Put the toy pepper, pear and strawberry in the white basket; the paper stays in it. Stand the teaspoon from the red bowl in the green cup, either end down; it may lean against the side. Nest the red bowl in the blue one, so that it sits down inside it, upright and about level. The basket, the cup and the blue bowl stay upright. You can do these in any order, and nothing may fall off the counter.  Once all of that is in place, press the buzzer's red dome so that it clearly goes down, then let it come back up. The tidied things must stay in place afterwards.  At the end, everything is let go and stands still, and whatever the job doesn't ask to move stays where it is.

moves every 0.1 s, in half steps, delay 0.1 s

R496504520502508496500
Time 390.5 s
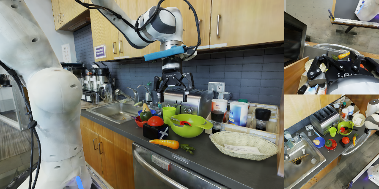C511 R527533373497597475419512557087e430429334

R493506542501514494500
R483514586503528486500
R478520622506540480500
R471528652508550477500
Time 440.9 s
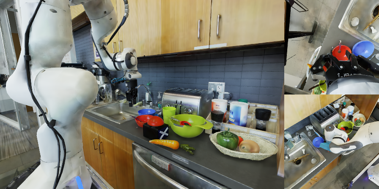C511 R482560468501600498530502595059e448433372

R488524535505488503500
R494516528505490503500
R497510526505492503500
R498508524505494503500
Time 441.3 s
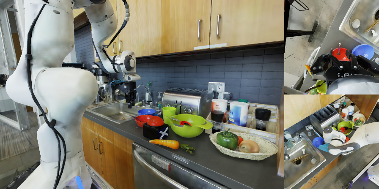C511 R481562469501600497527502596059e448434375

R497508523505494503500
R498510521505494503500
R497510519505496503500
R495508513
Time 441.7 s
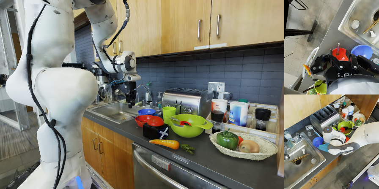C511 R481562471501600499525501597059e448434375

R495504509
R495500504
hold
hold
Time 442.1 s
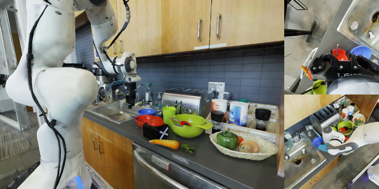C511 R481563472500600500525500597059e448435377

hold
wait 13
R500502496
R500502496
R501514498500498500486
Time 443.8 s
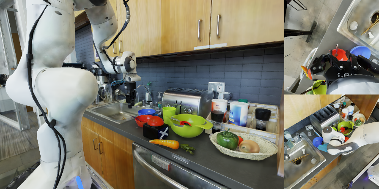C511 R481563472500600500525500597059e448434376

R504524502500496500486
R504536505500494500478
R506548510500492500488
R508562511500492500490
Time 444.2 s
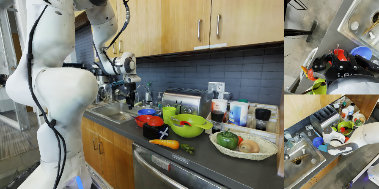C511 R480565472500600500524500597040e448435377

R508572511
R506576510
R506576510
R505562507
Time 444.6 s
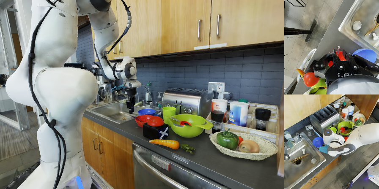C511 R481573472500600500522500598034e449437382

R503550506
R503532506
R503520506
R503512506
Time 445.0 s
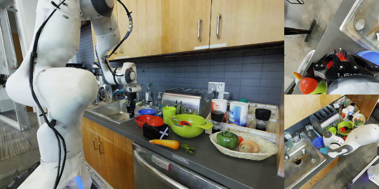C511 R481579472500600499522501598034e450439386

R503510506
R503510506500498500466
R503508506500498500466
R502506505500500500469
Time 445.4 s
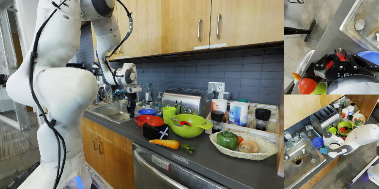C511 R481580472500600500521500598027e451440386

R502502505500500500479
R502500505500500500487
R502498505500500500488
R501498503500500500488
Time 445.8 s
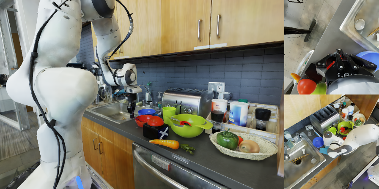C511 R481581472500600500521500598013e451440387

hold
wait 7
R499476497
R499454497
R506414494502506501490
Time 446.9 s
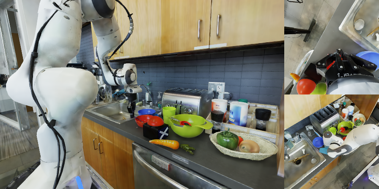C511 R481580473500600501521499598013e451440386

R510380490506514501490
R525362486514530503490
R538356484522546505490
R548360478528556508490
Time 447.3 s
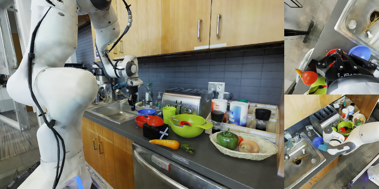C511 R484565475499600506528494596013e450436378

R551370473528562511490
R551380473529562513490
R550388475530562516490
R557402478531562519490
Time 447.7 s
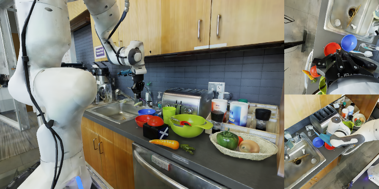C511 R494545476498598522554483582013e448431366

R566414483533562520490
R582436487533562522490
R594456489532562524490
R609484491531560528490
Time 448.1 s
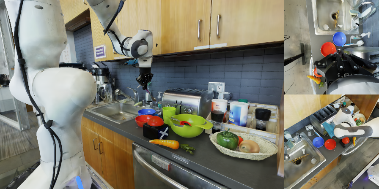C511 R508531475497591541580478556013e448429358

R619502494530558529490
R623518500530552529490
R625530508526548528490
R616536512523542526490
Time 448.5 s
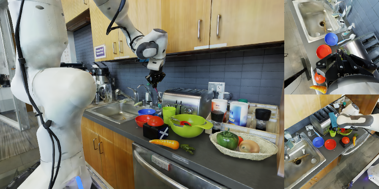C511 R524531473495582557595486528013e451430360

R603538515519536524490
R584534513515528522490
R569530512512522520490
R552520510510516515490
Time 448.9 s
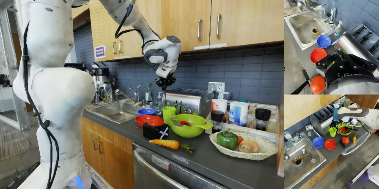C511 R537536474497576565599495510013e456433367

R538514509508512511490
R521508507503506506490
R512504504502504505490
R506502501
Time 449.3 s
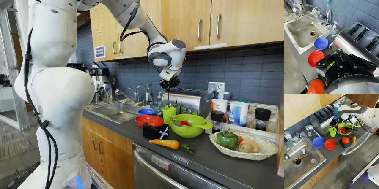C511 R541537475498573568600498506013e459435370

R504502500
R504504497
R504504497
R504504497
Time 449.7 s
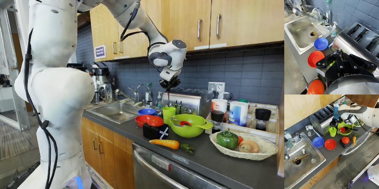C511 R542537475497573568600499505013e459435371

hold
hold
hold
hold
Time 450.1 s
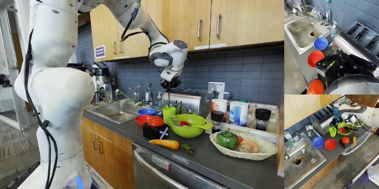C511 R542538475497573568600499505013e459435371

hold
hold
hold
hold
hold
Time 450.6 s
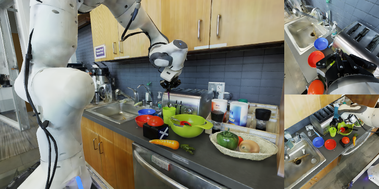C511 R542537475497573568600500505013e459435371

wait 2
R499524497
R499548497
R500574496
R499594493
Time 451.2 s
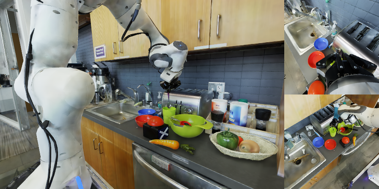C511 R542541475496573569600502504013e461436374

R500602491
R503604490498496495490
R505596491498496495490
R506588492498498495490
